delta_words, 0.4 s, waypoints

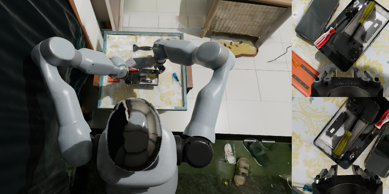R 84 1224 561, -2 100 5, -60 -5 80, 37. L -104 1222 484, 12 99 10, 59 1 -80, 37. Camera 1278, 1 95 30, 100 -1 0

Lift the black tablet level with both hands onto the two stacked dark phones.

R left 31 away 66 tipnear 1 ccw 8 tipleft 2 close 16 L right 15 up 8 away 59 tipaway 1 ccw 6 tipright 2 close 16
